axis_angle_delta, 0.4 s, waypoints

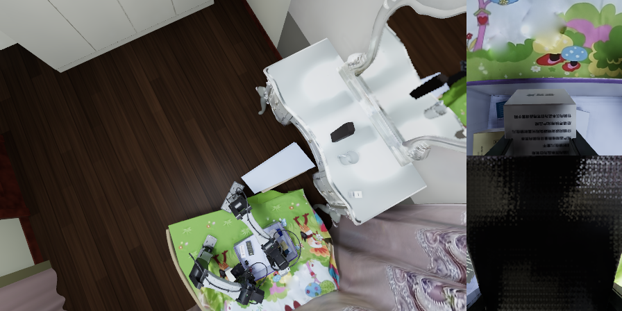R 261 -186 172, 0 -1 -100, -35 -94 1, 73. L 407 -8 201, 54 -31 -78, -54 -84 -4, 33. Camera 1 203 1585, -8 16 -98, 89 45 0

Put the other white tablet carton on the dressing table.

right position: 4.1 13.5 -5.2; rotation: -0.01 0.23 0.97 7.9; gripper: 7.0
left position: 8.1 15.5 5.3; rotation: -0.20 -0.53 0.82 28.8; gripper: 3.0
